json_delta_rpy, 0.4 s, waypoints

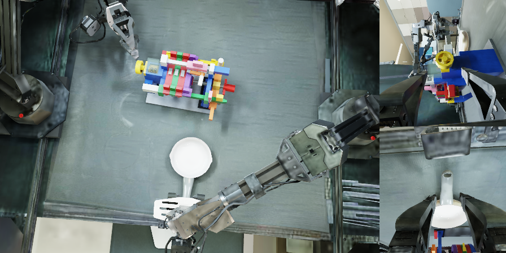R -244 -1 59, 25 0 -97, 3 100 1, 36. L 142 169 130, -92 -40 -1, 2 -2 -100, 54. Camera -272 -11 1031, 23 1 -97, 7 -100 0

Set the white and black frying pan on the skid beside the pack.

{"right": {"position": {"x": 10.1, "y": -1.4, "z": -22.2}, "rotation": {"roll": -0.4, "pitch": -0.4, "yaw": -0.9}, "grip": 0.58}, "left": {"position": {"x": 0.1, "y": -0.1, "z": -0.2}, "grip": 0.87}}
